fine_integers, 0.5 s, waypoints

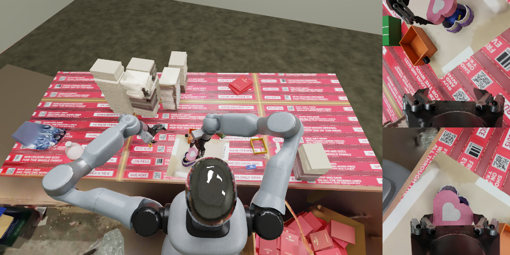R 423 60 71, -8 34 -94, 89 44 8, 76. L 499 248 141, 36 -35 -87, -60 62 -50, 87. Camera -154 36 1192, 56 3 -83, 3 -100 -2
42288,6029,7068,-14949,-24488,-3590,7636,49933,24814,14137,-10789,26406,-7064,8685

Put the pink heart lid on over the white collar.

42475,6015,6449,-15000,-24448,-3615,3550,49911,24793,14144,-10787,26398,-7047,8726
